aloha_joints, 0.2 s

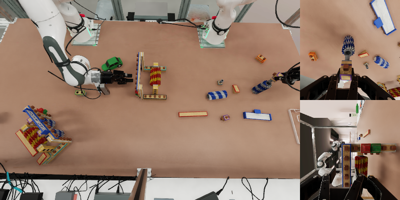R joints 18 31 3 -128 108 99 -72, 445 -92 176, 1 100 -1, -1 -1 -100, 57. L joints 12 24 24 -101 -13 91 -4, 436 771 203, -36 -35 -87, 69 -72 0, 32. Camera 839 24 935, -32 0 -95, -1 100 0
[0.207, 0.426, 0.426, -1.754, -0.235, 1.590, -0.070, 0.36, 0.315, 0.547, 0.049, -2.237, 1.892, 1.722, -1.254, 0.65]

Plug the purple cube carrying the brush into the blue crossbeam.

[0.213, 0.454, 0.422, -1.722, -0.242, 1.581, -0.069, 0.00, 0.315, 0.547, 0.049, -2.237, 1.892, 1.722, -1.254, 0.65]
